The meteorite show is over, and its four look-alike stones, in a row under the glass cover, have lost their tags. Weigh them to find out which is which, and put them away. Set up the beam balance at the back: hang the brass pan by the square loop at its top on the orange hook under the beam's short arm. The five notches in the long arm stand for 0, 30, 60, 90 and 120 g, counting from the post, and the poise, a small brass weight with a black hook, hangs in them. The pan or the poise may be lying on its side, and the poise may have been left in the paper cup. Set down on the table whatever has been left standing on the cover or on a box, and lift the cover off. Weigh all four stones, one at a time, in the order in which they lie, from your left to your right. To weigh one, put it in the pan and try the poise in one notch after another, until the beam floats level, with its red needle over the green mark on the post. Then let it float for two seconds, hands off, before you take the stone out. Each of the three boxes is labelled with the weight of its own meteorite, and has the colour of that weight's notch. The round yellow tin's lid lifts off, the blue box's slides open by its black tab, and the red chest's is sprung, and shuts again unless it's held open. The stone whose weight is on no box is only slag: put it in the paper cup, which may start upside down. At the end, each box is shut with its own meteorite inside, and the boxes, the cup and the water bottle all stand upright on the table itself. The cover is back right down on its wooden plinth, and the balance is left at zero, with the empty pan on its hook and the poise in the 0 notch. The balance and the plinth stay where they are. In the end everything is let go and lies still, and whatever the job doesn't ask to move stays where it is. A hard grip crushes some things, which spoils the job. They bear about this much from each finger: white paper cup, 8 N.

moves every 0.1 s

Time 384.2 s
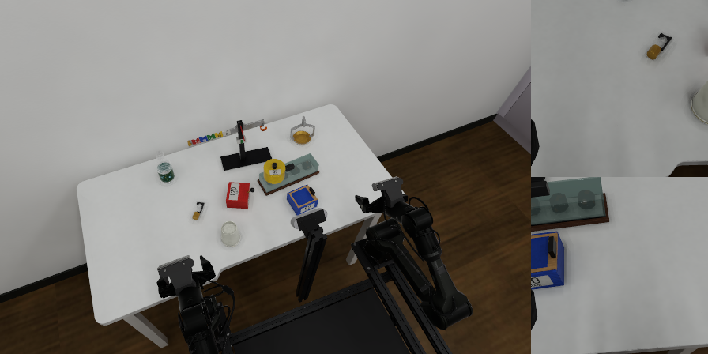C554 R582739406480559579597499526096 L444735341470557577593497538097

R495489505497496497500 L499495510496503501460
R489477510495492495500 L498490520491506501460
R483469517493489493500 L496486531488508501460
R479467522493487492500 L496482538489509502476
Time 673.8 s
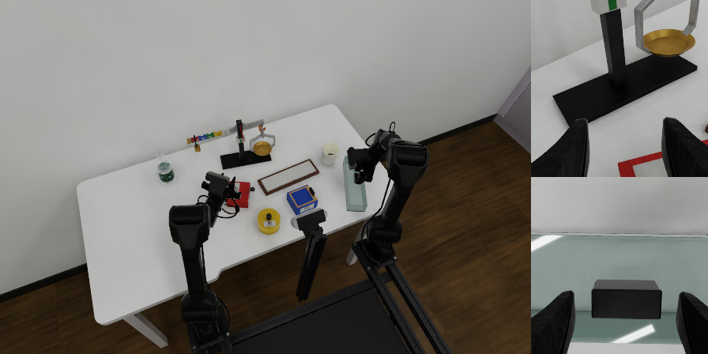C554 R586779448479597508507493600054 L464769440525529592596507472039

R497508502 L461490527501482500500
R497505502 L464493525500483500500
R497504502 L463495525499482498500
R497503501 L462498526499481497500
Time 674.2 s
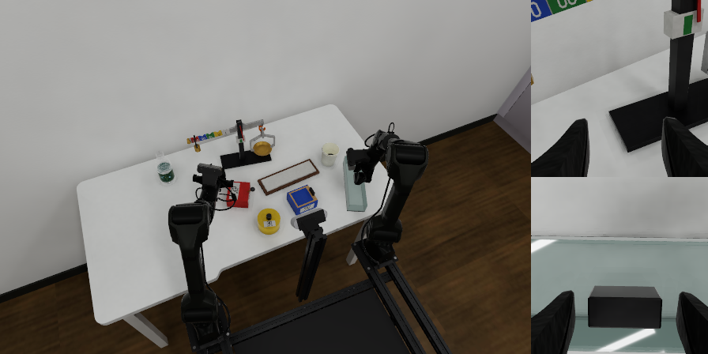C554 R585781448478597508507493600054 L454765449508526596599508490039

R499502501 L466501523498483497500
L467503523498484496500
L470504522497485495500
L473504521498487495500
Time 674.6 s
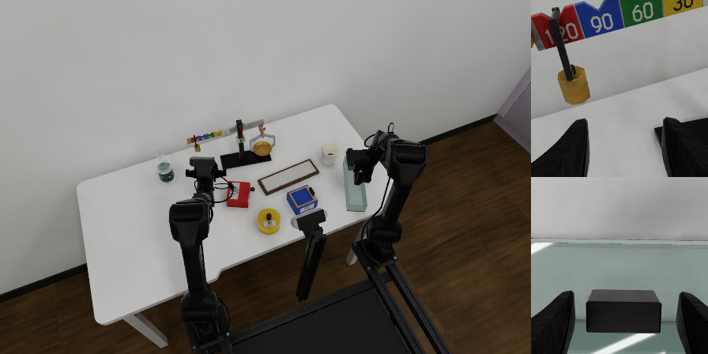C554 R585781449478597508507493600054 L445763456492526596600505507039

L477505517498489495500
L485506511498492496500
L489507510498494497500
L491507511498495497500
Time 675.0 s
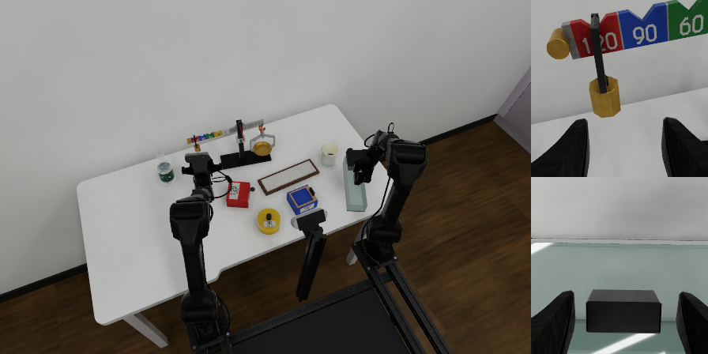C554 R585781449478597508507493600054 L440762460485526595599502515039

L491507511498496497500
L492507510498496497500
L493507509498497497500
L493507509498497497500
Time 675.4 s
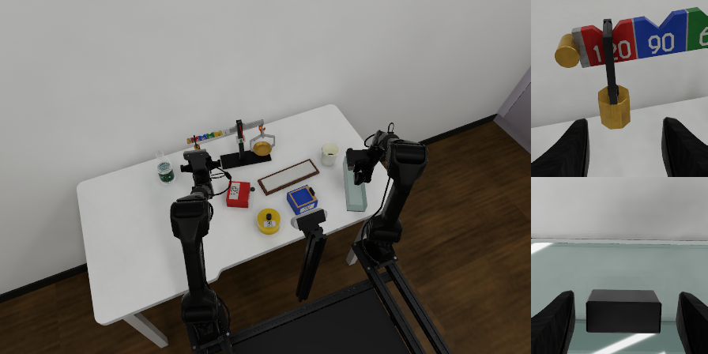C554 R585781449478597508507493600054 L438762463482526595598501518039

L493507509498497497500
L494507507498497498500
R500500500500500500474 L496507505498498498500
R500500500500500500474 L498507503
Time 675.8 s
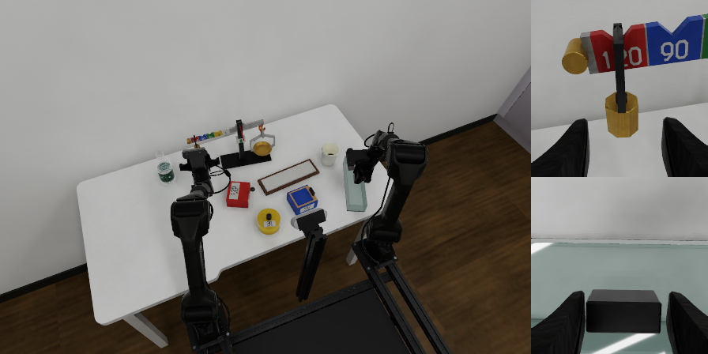C554 R585781449478597508507493600039 L437762465480526594598500520039

R500500500500500500486 L499507502
R500500500500500500493 L499507502
R500500500500500500493 L499507502
R500500500500500500493 L499506502
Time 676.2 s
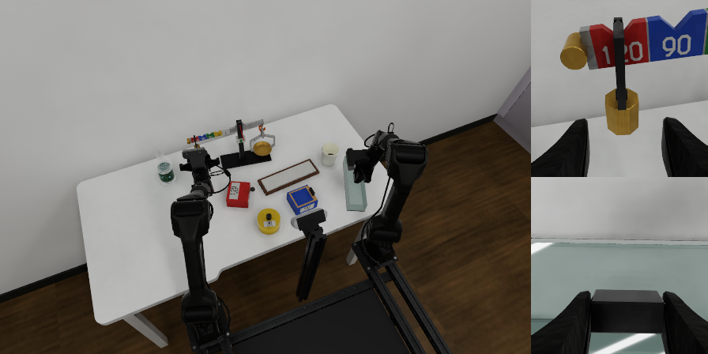C554 R585781449478597508507493600036 L437763465480527594598499521039

L499504501
hold
hold
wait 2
R500487501 L498501509
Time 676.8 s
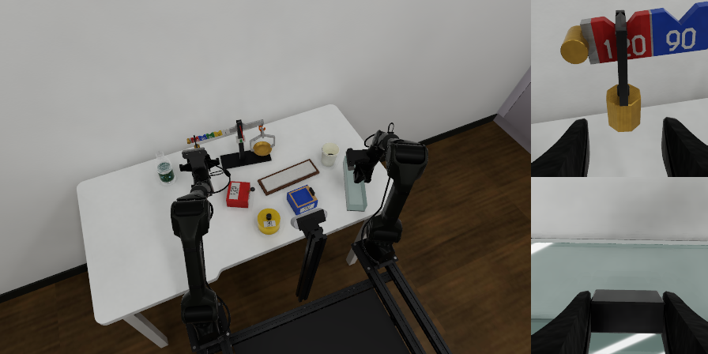C554 R585781449478597508507493600036 L437764466480528594598499521039

R501474502501500500490 L496503517
R505462507503502500490 L496504519
R509453513507504499490 L496505516
R511456515508505499490 L497505512
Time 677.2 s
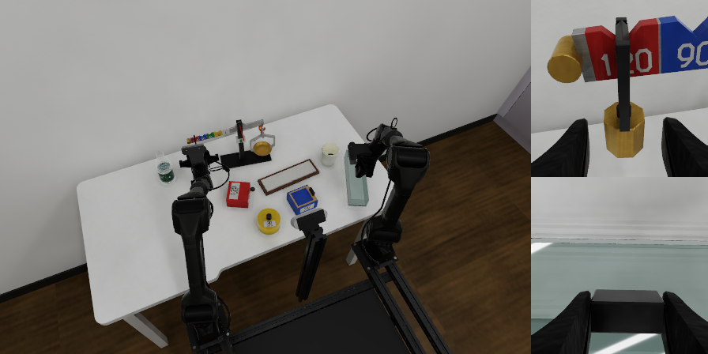C554 R586772451478597511508491599036 L436765472480528594598498521039

R513456516508505499490 L497504511
R514455516509506499490 L497503510
R515452518510507499490 L497502510
R511461514508505499490 L498502507
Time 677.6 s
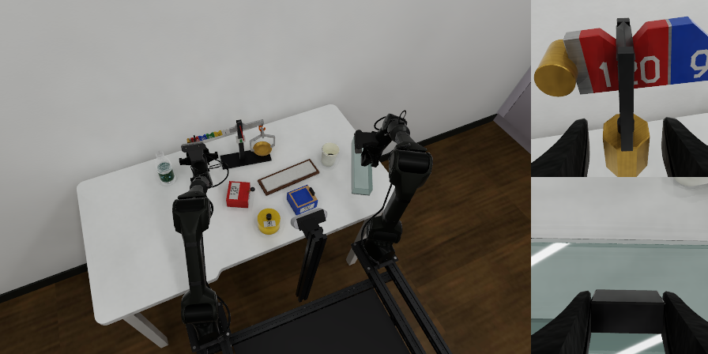C554 R590761456479596519514483598036 L435767475480528594598498521039

R511460512508505499490 L499501504
R511457511509506498490
R513450513510507498490
R510458510509506498490
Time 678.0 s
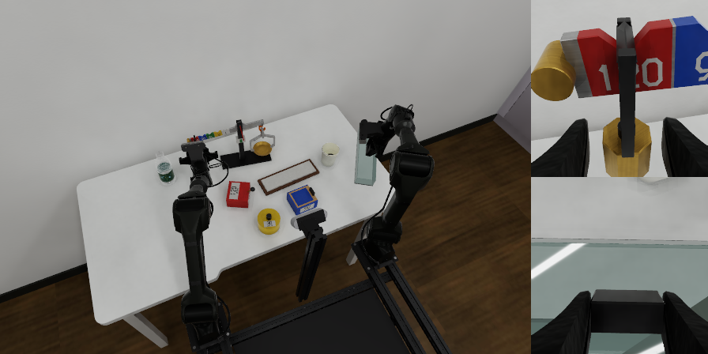C554 R593751461481594527518476595036 L435767476480528594598498521039

R509457510510507499490
R509454510511507499490
R510448512513508498490
R508456510511507498490
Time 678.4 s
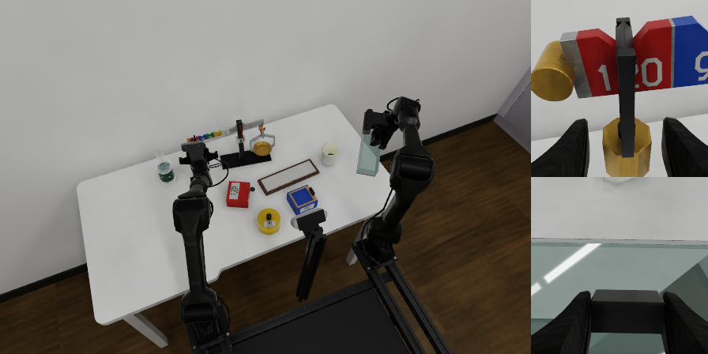C554 R595740464484592535524469592036 L435767476480528594598499521039

R507455510512507498490
R507452511513508499490
R507446512515509499490
R506454509513507499490
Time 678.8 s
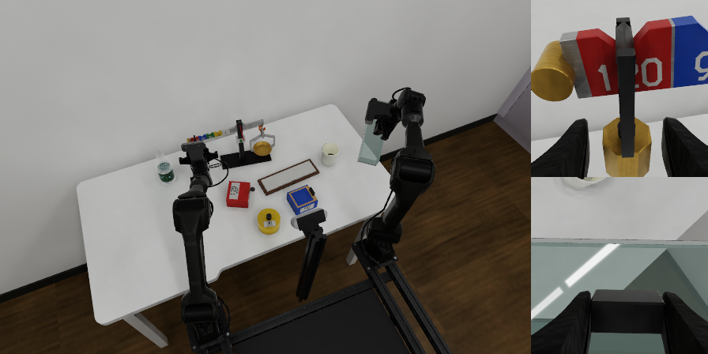C554 R596729468487588545530460587036 L435767476480528594598499521039

R504453508514507499490 L500500500501499500474
R502450508515508499490 L500500500500499500474
R501443509517510500490 L500499500500500500486
R501451507514508500490 L500499500501500500493
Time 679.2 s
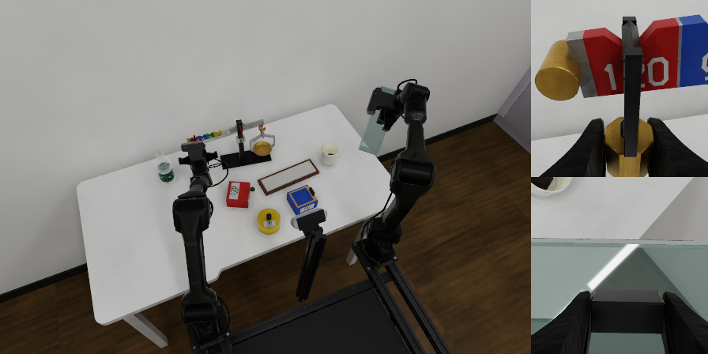C554 R598718471491583555536451579036 L434767476479528594598499522022

R497450505514507501490 L500499500501500500493
R493447505515507503490 L501500500501500500493
R491441505517508504490
R493450503515507503490
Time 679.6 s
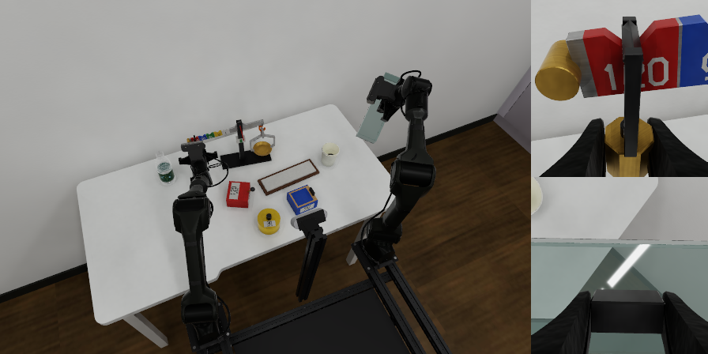C554 R596707474493577564543444571036 L434767476479528594598499522022

R489450502515507504490
R485449501515508506490
R481443502516509509490
R487452500514507507490
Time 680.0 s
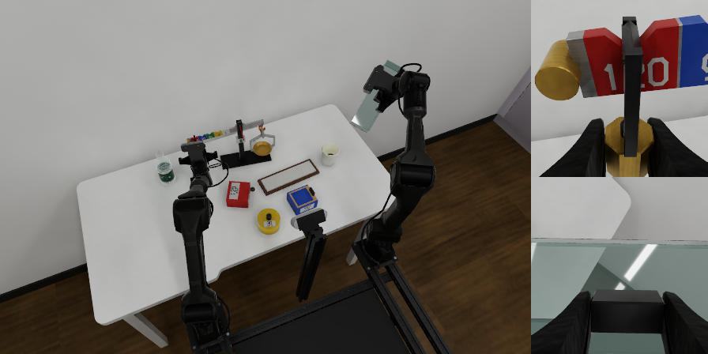C554 R591696476493570571551441563036 L434767476479528594597499522022

R482455499513507509490
R476457500512507511504
R473456500512507513490
R467461501509507516493 L499492499
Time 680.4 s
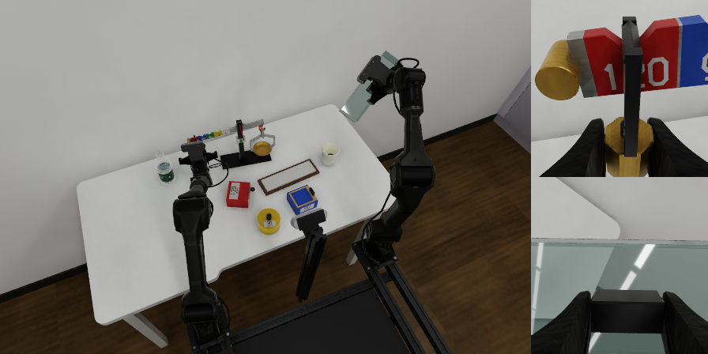C554 R583688477490564576561443555036 L434767476479528594597499522022

R463469503506507517493 L498483499
R465476503505506516493 L498480499
R465487504502506515490 L497474499
R464493504500506515490 L497470499
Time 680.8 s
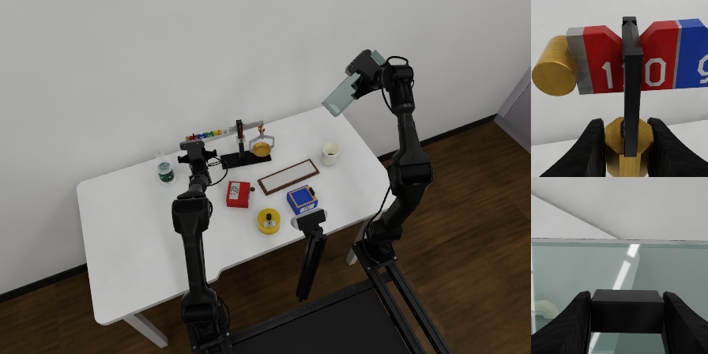C554 R570686478484564575572456553036 L434764475479528594598499522022

R462495506499506515490 L498469499
R463500505498505513490 L498469499
R465504504497505511490 L498470500
R466507504496505510490 L498470500
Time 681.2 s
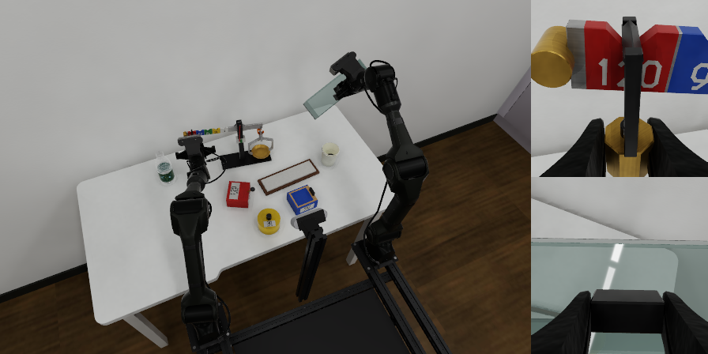C554 R557692479480569570579470553036 L433758475479529594598499522022

R476502504498504508490 L498475500
R478507502498504507490 L498480500
R478511501497504505490 L498484501
R474516500495505505490 L499486501
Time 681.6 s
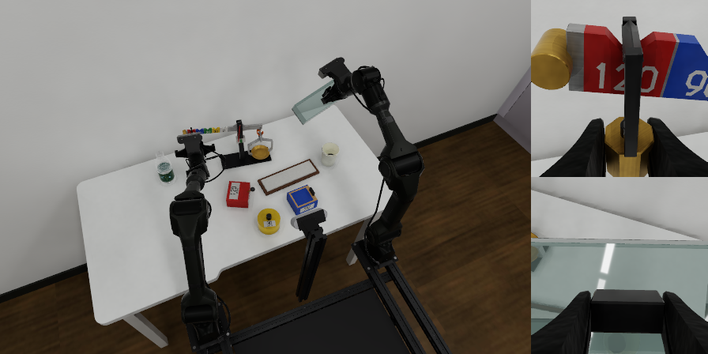C554 R549700479478574563582479553036 L433756475480529593598499522022

R480510502497504504504 L499485501
R482513501497504503490 L506486503
R483516499496504503493 L513487504
R480521498495504502493 L520489506
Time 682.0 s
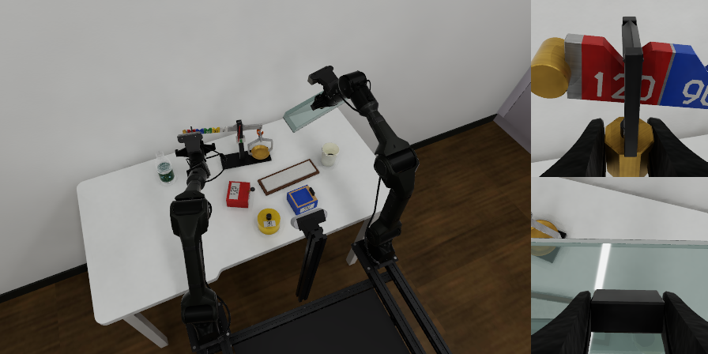C554 R543710478479581555584486552036 L434755475479529593597499522022

R485513500497504502493 L519491505
R486514500497504501490 L521493506
R486517499497504501490 L521496506
R484524497496504501490 L523497507
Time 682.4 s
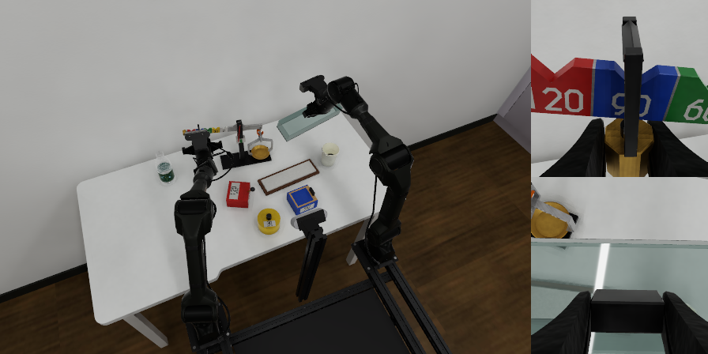C554 R538720476482586547585490551036 L441753477480528594598499522022

R488517499498503501490 L518499505
R488518500498503500490 L519500505
R489519500498503500490 L519500506
R487525499497504500504 L523500507
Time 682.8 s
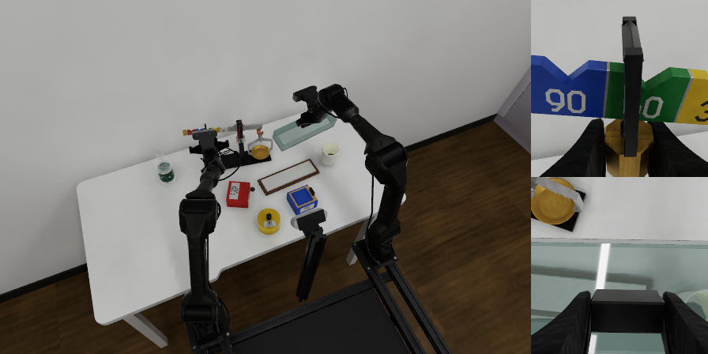C554 R534731474485591540586493550036 L447754478480528594598499522022

R490518501499503500490 L519500506
R491519501500503500493 L519500506
R492522501500503500493 L520500506500499500490
R491527500499503499493 L523500506
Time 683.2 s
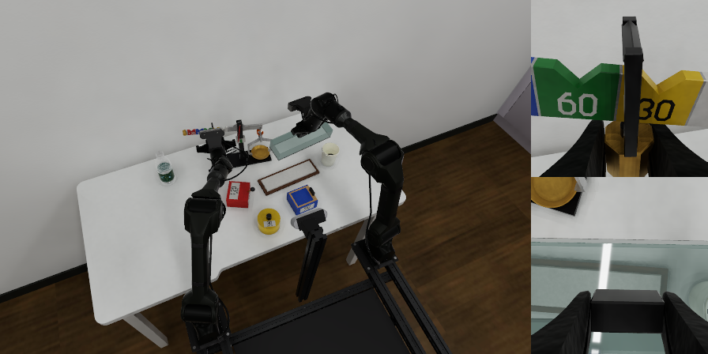C554 R532742472488593534588494548036 L453755480479528594598499522022

R492519502 L519500505
R494521501500502499490 L518500505
R496523500500503499490 L517500505
R497529498499503499490 L519500506
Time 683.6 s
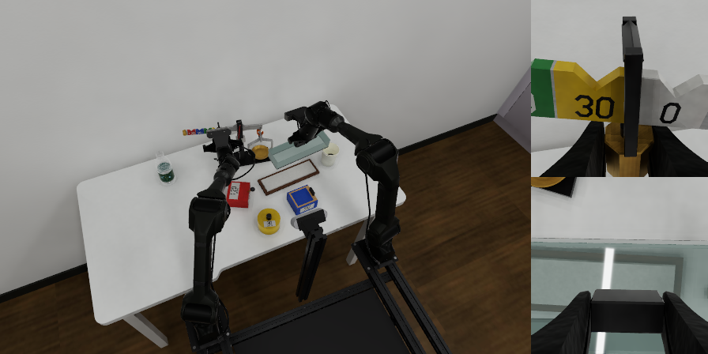C554 R530754471492596528588494546036 L458755481479529593597498523022

R497521500 L516500504
R498521499500502499490 L511499503
R499523499500502499490 L505499502
R501529498499502498490 L502498501
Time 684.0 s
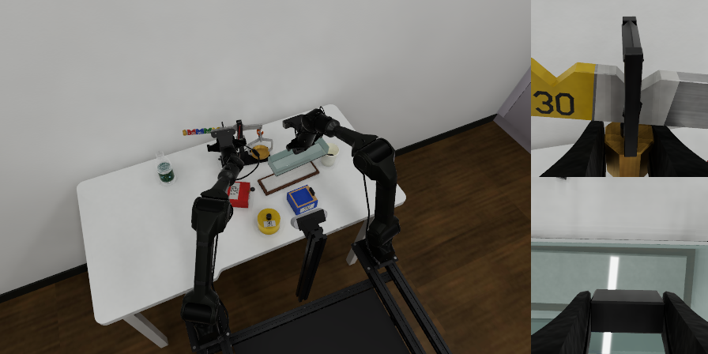C554 R530761469494596527588492546036 L461756482479529593597498522022

R500533497 L502501501
R500536496497503499490 L502504501
R499538495496503499490 L502507501
R499539494494504498490 L503508501
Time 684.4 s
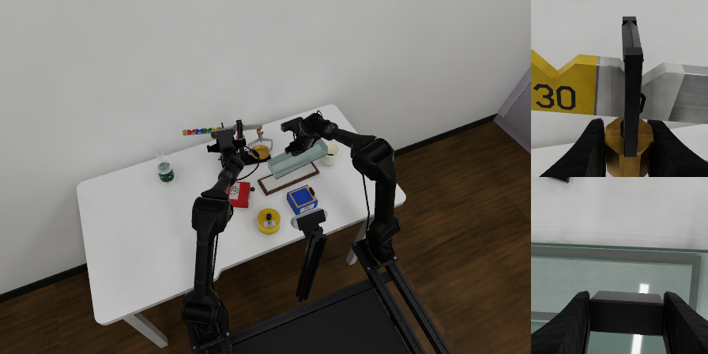C554 R528764469494595530588491547037 L461757482478528593597499523022

R500536493494504498490 L503508501
R502532493494504498490 L503509501
R502531493493504499490 L504511501
R502531493493504499490 L504513501
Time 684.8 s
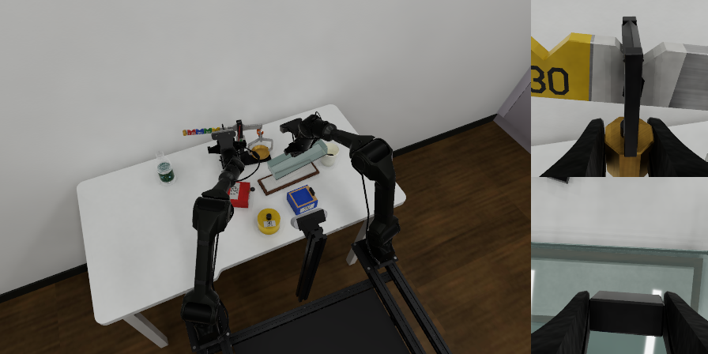C554 R528764469494595530587490547037 L462759482478528594597499523022

R502531493493504499490 L503510500
R503531493493504499490 L502508500
R503531493493504499490 L501507500499501500519
R503531493493504499490 L501506500499501500519
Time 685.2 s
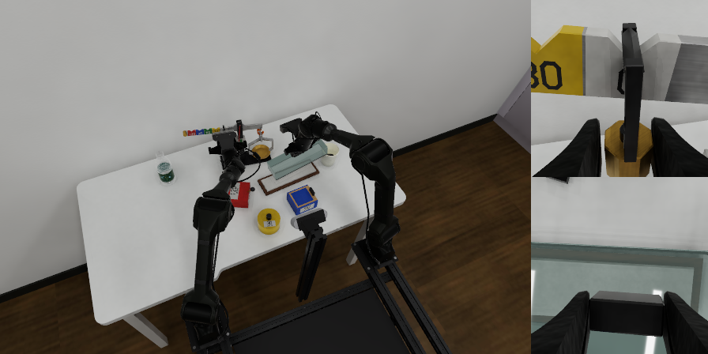C554 R528764469494595530587490547037 L462760482479527594597498523032

R503531493493504499490 L501506500499501501513
R503531493493504499490 L501507499
R503531493493504499490 L501506499
R503530493493504499490 L500505499
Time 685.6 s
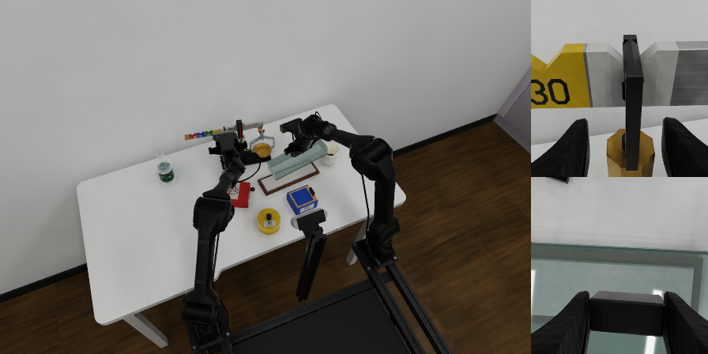C554 R528764469494595530587490547037 L462760482479527594598499522039

R503531493493504499490 L500504499
R503531493493504499490 L502501492
R503531493493504499490 L503498486
R503531493493504499490 L505494483
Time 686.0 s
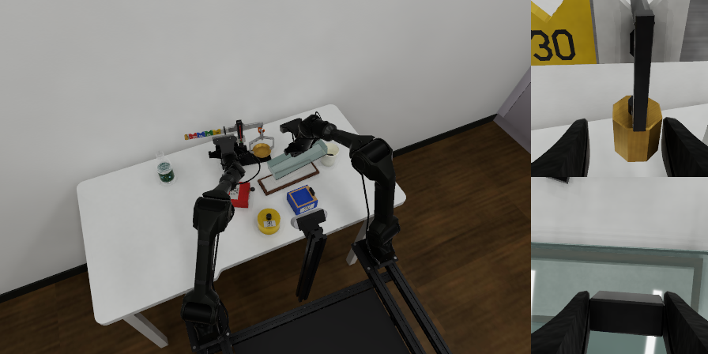C554 R528764469494595530587490547037 L462764479479530593597500522039

R502531493493504499490 L506486487
R503531493493504499490 L506483490503500499500
R503530493493504499490 L506484491
R503530493493504499490 L505486491
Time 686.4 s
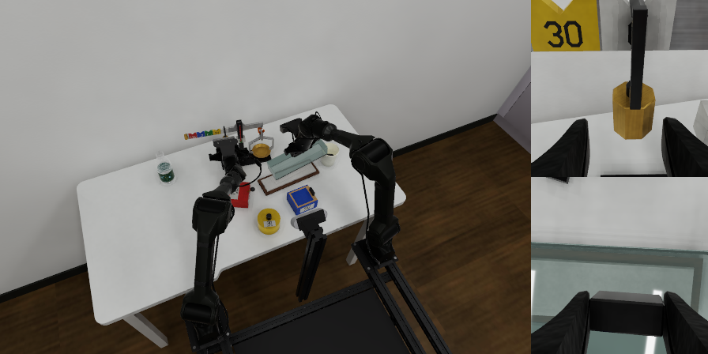C554 R528764469494595530587490547037 L463762475478530593597500523039

R503531493493504499490 L505487491
R503530493493504499490 L505487491
R503530493493504499490 L505487492
R503531493493504499490 L505487495
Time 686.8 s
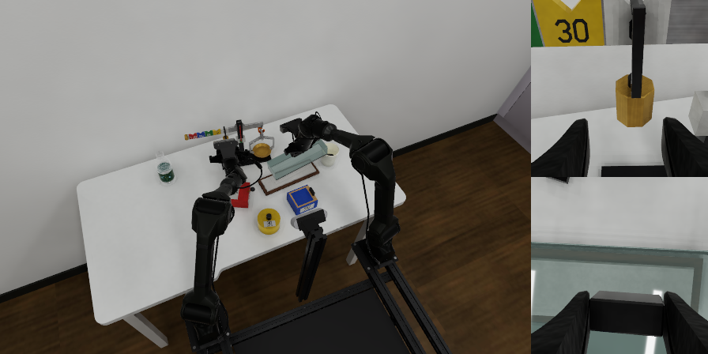C554 R528764469494595530587490547037 L463762473478530593597500523039

R503530493493504499490 L504488497
R503531493493504499490 L503489499
R503531493493504499490 L503489499
R503531493493504499490 L503489499
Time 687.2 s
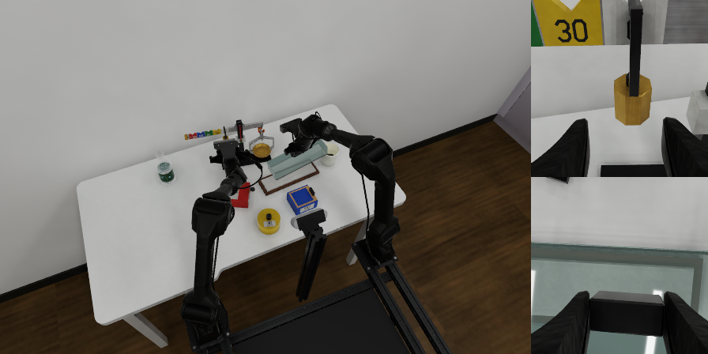C554 R528764469494595530587490547037 L464761472478530593597500523039

R503530493493504499490 L503489499
R503530493493504499490 L503491500
R503530493493504499490 L501495500
R503531493493504499490 L501498500
